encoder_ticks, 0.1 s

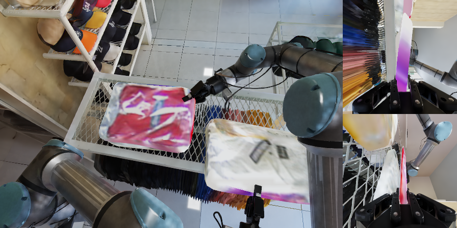R joints 107 -35 70 -52 -20 -73, 470 62 70, -59 80 -9, -3 10 99, 22. L joints -19 -27 67 -32 -12 -98, 170 -222 25, 99 -13 3, -3 0 100, 32. Camera 59 1 782, 43 14 -89, 16 -98 -8
3262,1653,2850,1456,1819,1222,22,1827,1745,2812,1687,1910,930,32

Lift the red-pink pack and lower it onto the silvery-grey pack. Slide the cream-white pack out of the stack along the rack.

3262,1653,2850,1457,1819,1221,0,1828,1745,2812,1687,1910,930,0
